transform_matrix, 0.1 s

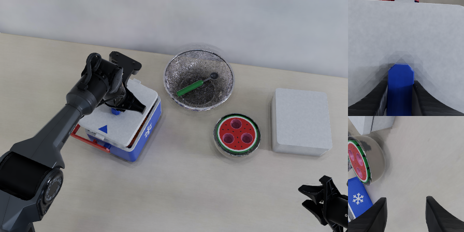R 277 -291 112, 46 57 -68, -56 -41 -72, 40. L 435 214 159, 24 4 -97, -28 -95 -11, 24. Camera 8 -3 963, 45 7 -89, 16 -99 0
right matrix: 0.690 -0.557 0.462 0.277 -0.713 -0.412 0.567 -0.291 -0.126 -0.721 -0.682 0.112; gripper: 0.040
left matrix: 0.929 -0.284 0.237 0.435 -0.302 -0.952 0.043 0.214 0.214 -0.112 -0.970 0.159; gripper: 0.024

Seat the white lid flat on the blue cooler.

right matrix: 0.690 -0.557 0.462 0.277 -0.713 -0.412 0.567 -0.291 -0.125 -0.721 -0.682 0.112
left matrix: 0.935 -0.267 0.236 0.436 -0.285 -0.957 0.048 0.217 0.213 -0.112 -0.971 0.151; gripper: 0.000
